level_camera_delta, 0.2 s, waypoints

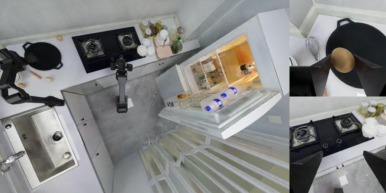R 0 835 362, -1 66 75, 100 -1 3, 86. L -805 992 370, -36 77 52, 83 0 56, 42. Camera 1115, 26 96 7, 97 -26 0

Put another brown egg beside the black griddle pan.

R500500500500500500500 L554511657502545500497
